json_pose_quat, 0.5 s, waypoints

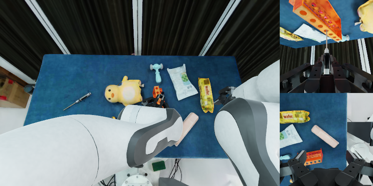R 341 -256 318, 3 1 -100, -100 1 -3, 85. L 448 -81 173, 81 -31 -50, 36 93 0, 11. Camera 188 5 834, 39 1 -92, 6 -100 2
{"right": {"position": [0.341, -0.256, 0.318], "rotation": [0.013, -0.702, 0.712, -0.008], "gripper": 0.085}, "left": {"position": [0.448, -0.081, 0.173], "rotation": [0.491, 0.158, 0.852, -0.088], "gripper": 0.011}}

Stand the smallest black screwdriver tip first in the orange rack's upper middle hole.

{"left": {"position": [0.448, -0.082, 0.139], "rotation": [0.492, 0.159, 0.851, -0.090], "gripper": 0.000}}
